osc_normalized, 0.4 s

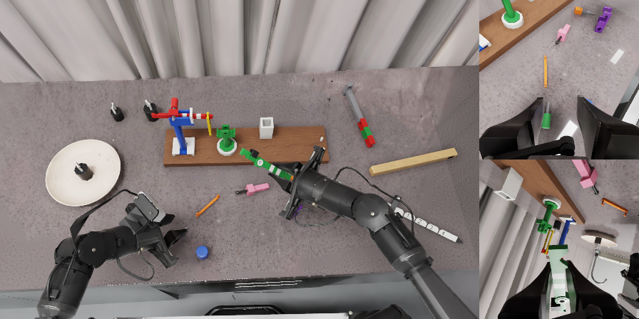R 306 -78 185, 59 66 -46, -81 50 -32, 16. L 210 150 113, 38 -54 -75, -77 -63 6, 39. Camera 2 9 852, 45 -1 -89, -3 -100 0

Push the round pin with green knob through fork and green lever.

[0.000, 0.000, 0.000, 0.000, 0.000, 0.000, 1.00, -0.071, 0.107, -0.126, 0.167, -0.055, -0.075, 0.21]
